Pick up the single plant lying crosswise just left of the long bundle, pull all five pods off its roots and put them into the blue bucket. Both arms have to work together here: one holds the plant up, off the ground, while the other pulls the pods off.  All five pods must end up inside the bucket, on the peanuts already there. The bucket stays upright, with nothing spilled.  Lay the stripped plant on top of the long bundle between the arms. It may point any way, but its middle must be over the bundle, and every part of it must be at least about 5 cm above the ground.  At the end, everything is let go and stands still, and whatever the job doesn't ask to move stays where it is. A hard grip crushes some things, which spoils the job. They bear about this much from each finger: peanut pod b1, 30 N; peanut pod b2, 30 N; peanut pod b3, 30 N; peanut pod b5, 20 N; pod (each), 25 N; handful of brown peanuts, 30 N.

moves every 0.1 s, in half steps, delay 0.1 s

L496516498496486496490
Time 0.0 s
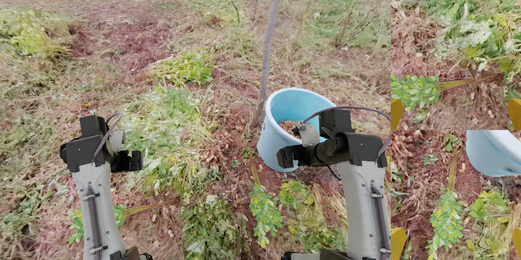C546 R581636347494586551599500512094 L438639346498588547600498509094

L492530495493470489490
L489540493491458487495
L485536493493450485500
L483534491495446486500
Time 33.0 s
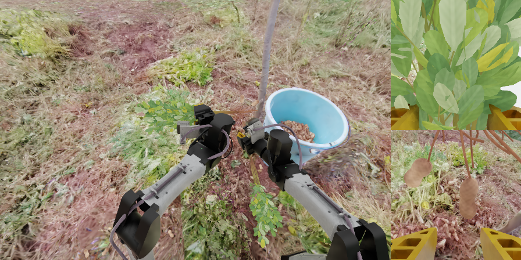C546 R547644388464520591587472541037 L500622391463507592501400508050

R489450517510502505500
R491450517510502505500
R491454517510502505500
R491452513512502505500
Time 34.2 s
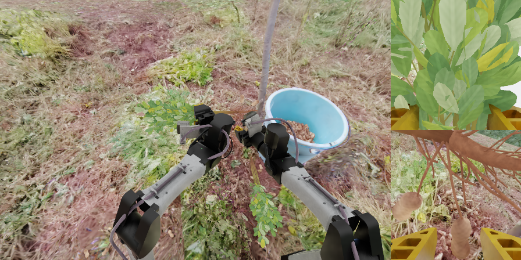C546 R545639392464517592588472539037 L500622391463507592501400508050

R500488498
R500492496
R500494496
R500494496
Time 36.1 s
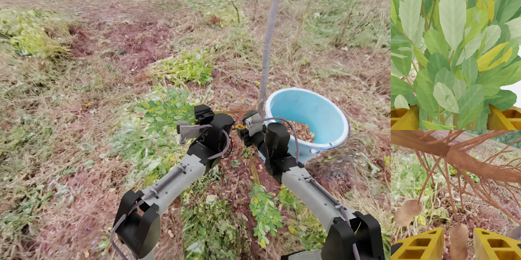C546 R545637392464515592588472539022 L500622391463507592501400508050

R500502500500500500494
R500502500500500500494
R502502500500500500494
R500502500500500500494
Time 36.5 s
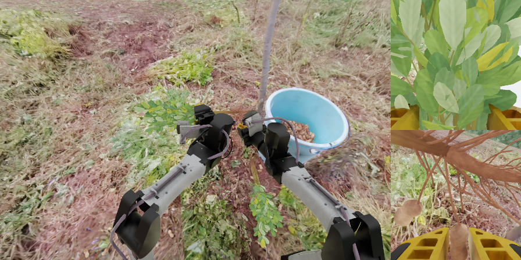C546 R545637392464515592588472539014 L500622391463507592501400508050

hold
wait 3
R502508498
R502514498
R504522496
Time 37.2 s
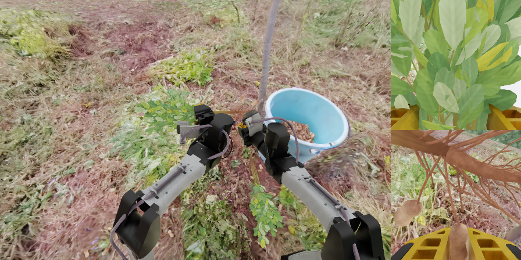C546 R545637392464515592588472539012 L499622391463507592500400508050

R508532497
R510540495
R510548495494500500500
R510552495492500499500
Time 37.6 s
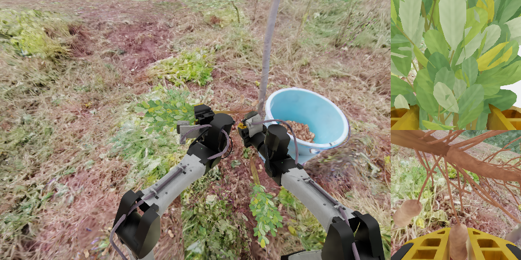C546 R545638391464511593588472538012 L500622391463507593501400508049

R512554495490500497500
R532550477488506499500
R552546458486512499500
R573504446484522503500
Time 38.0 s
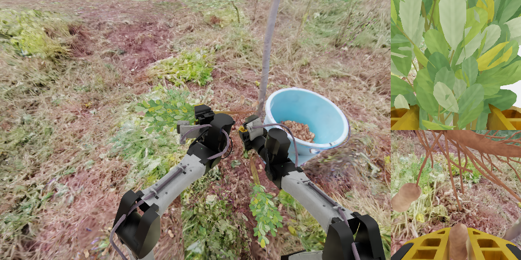C546 R548642388466514593589473537012 L500623391463507593501400508049

R587464445484530505500
R600438478488538505500
R609414515492542505500
R607428539496538506500
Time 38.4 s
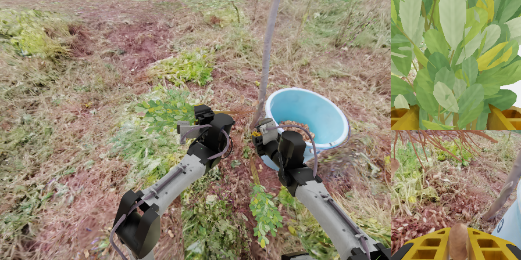C546 R561635382480523595594477525012 L500623391463507593501400508049

R601462546494532505500
R592500550488526505500
R563514537488518503500
R561506537490516503500
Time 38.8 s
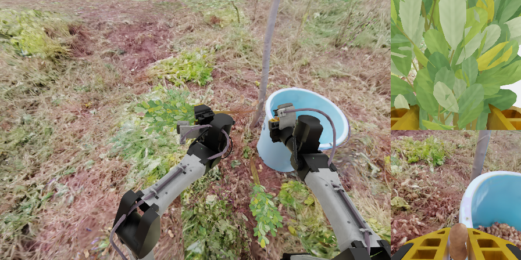C546 R576629388494525597597479511012 L499622391463507592500400508049

R567498540492518503500
R584496547492522503500
R563506535492516503500
R563508535490516503500
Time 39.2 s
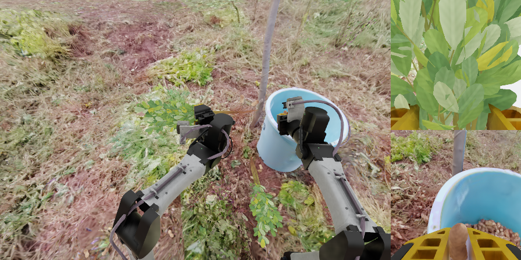C546 R586627394502528596598481503012 L499622391463507592500400508049

R571506538490518503500
R586500547490522503500
R567508536492518503500
R568516534490520503500
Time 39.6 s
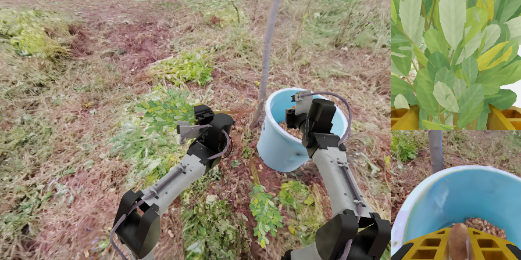C546 R596626400510531595598482496012 L499622391463507592500400508049

R575522534488522503500
R591522541488528505500
R574526532490522503500
R566542525486522505500
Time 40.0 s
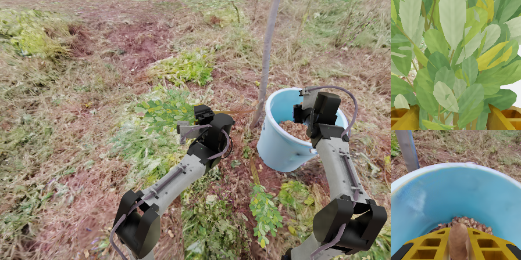C546 R606627405519535592598483486012 L499622391463507592500400508049

R568554524479522506500
R568554524479522506500
R563572517469518510500
R554584508461510511500
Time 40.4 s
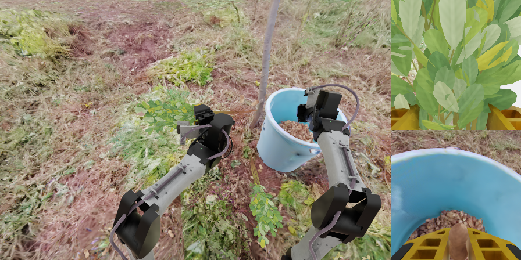C546 R614635407525547585597484480012 L499622391463507592500400508049

R544590504459506513500
R534594501461504513500
R522582502469502510500
R512582497473500510500
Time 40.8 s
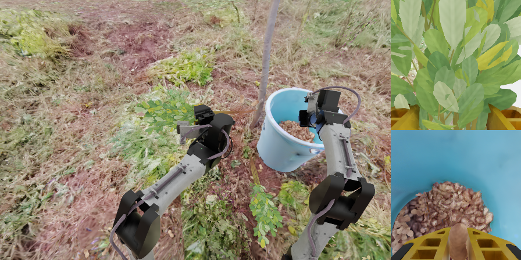C546 R618648406524566571597486480012 L499622391463507592500400508049

R509588491471500510500
R507596487467500511500
R507606487465500513500
R507608489465500513500
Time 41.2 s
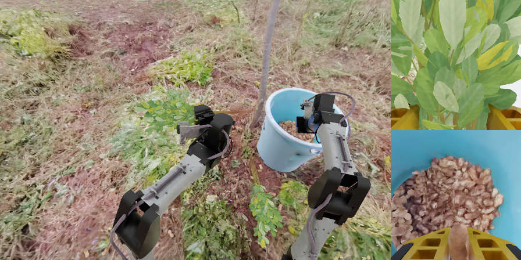C546 R618660403520577560598488482012 L499622391463507592500400508049

R507602489467500511500
R507600487467500511500
R505600484467500513500
R507596485469500512500
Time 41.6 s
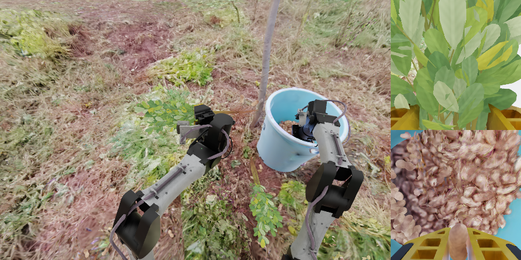C546 R617674400516588545598491484012 L499622391463507592501400508049

R507572491477500510500
R507562491481500509500
R507554493483500509500
R507556491481500509500
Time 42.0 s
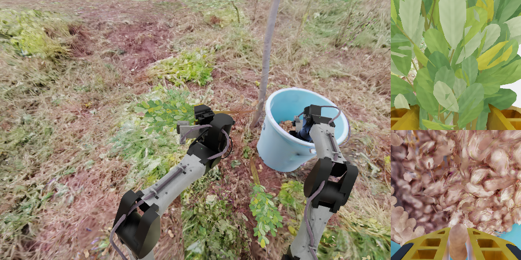C546 R617683399513592536599492485012 L499622391463507592501400508049

R507556491481500509500
R505552492483500507500
R507544493487500507500
R507540493488500505500
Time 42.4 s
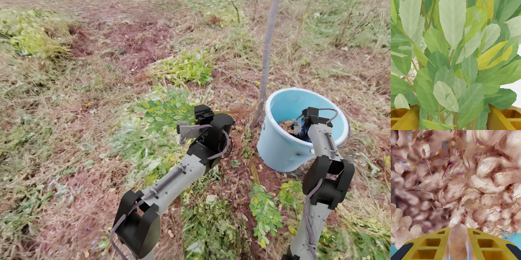C546 R617688398511595530599494485012 L499622391463507592501400508049

R505540492488500505500
R505540492488500505500
R507540493488500505500
R507534493490500505500
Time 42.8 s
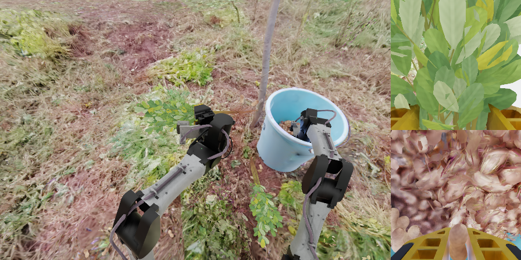C546 R617691397510596527599494485012 L499622391463507592501400508049

R506528495492500505500
R506524495494500504500
R506524495494500504500
R506526495494500504500
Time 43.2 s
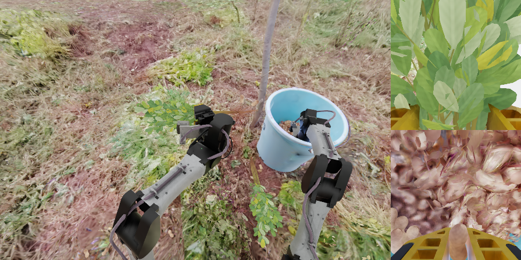C546 R617691397510596526599494485012 L499622391463507592501400508049

R506526495494500504500
R504524494494500504500
R502516496496500504500
R500506498
hold
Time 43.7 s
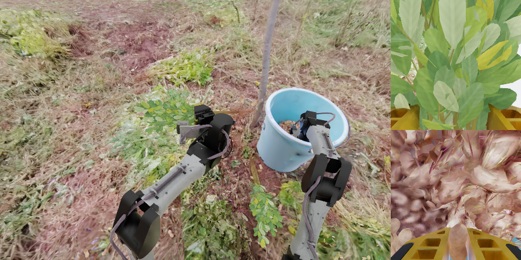C546 R617695396508597523599496485012 L499622391463507592501400508049

hold
hold
hold
hold
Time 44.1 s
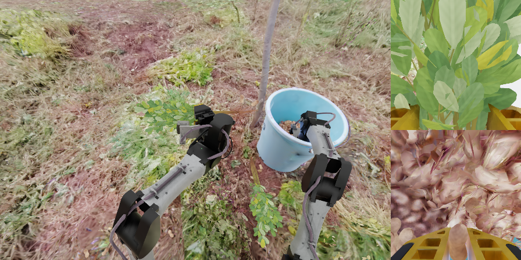C546 R617694397508597524599496485012 L499622391463507592501400508049

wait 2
R500496500498500500531
R500494500498500500531
R501462508512500495516
R503434516523500492500
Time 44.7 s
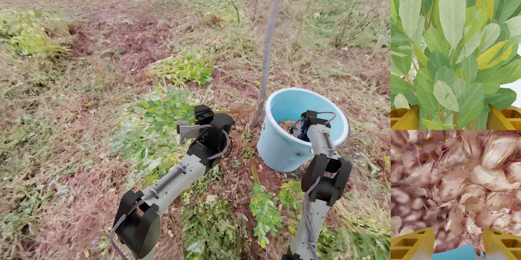C546 R618693397508597523599496485042 L499622391463507592501400508049

R504396522537500487500
R502360520545500484500
R501338516552500482500
R499340514552500482500
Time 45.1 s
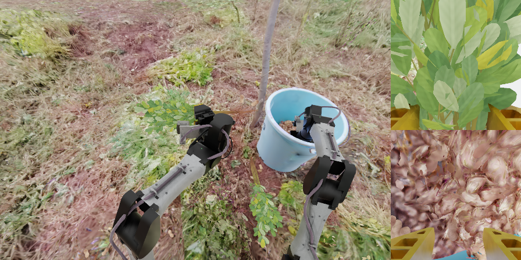C546 R620677403515589544598492484042 L499622391463507592501400508049

R497356512547500484500
R497368512543500483500
R491374507543500485500
R488372505545500484500
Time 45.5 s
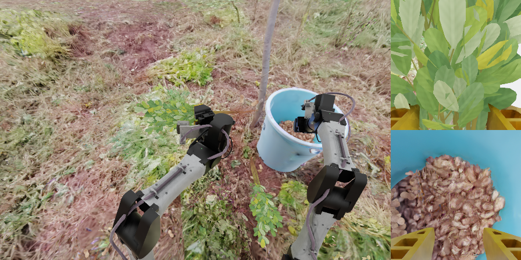C546 R621655408522571567597488481042 L499622391463507592501400508049

R476376494545500484500
R467380487545500484500
R452396478539498493500
R444408473534498501500
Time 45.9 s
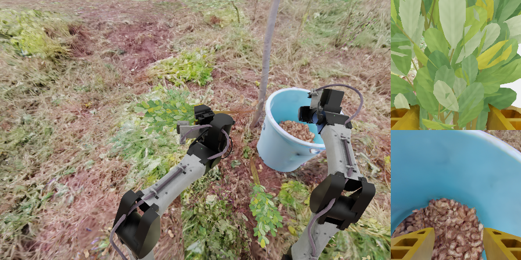C546 R619636410526549583597485479042 L499622391463507592501400508049

R436422467527496518500
R427430462519492536500
R417440457516488545500
R407438456516486549500
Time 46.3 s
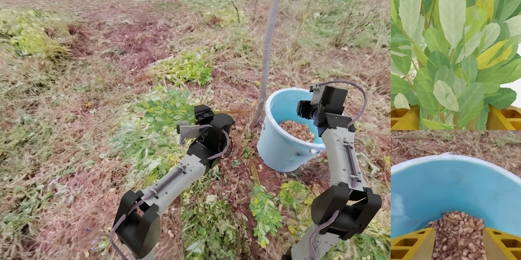C546 R612628406519545587598497480042 L499622391463507592501400508049

R423440464517488539500
R419444457517488537500
R414452451515488539500
R416464451511488537500
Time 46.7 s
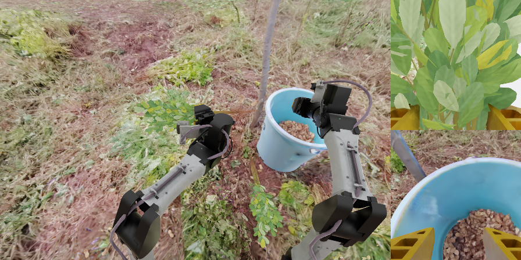C546 R602621401507541591597517485042 L499622391463507592501400508049

R412470451511488539500
R412476449509488541500
R416482453509488539500
R416476451509488539500
